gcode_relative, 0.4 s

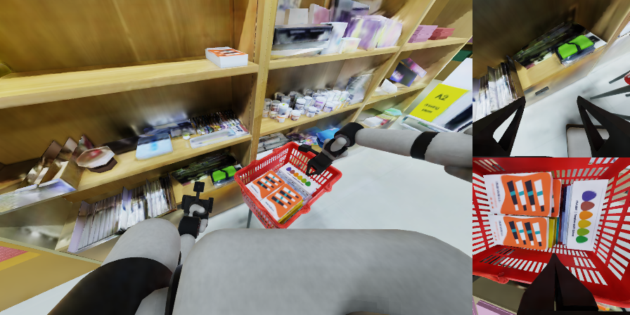R 468 -271 -381, 4 24 -97, 61 -78 -17, 0. L 400 247 -494, 75 13 -64, 0 -98 -20, 89. Base. Camera 66 60 138, 70 1 -72, 1 -100 0

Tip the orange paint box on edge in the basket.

T1 G91 G1 X1.3 Y3.5 Z-10.7 A0.7 B0.3 C-0.1 S0.0
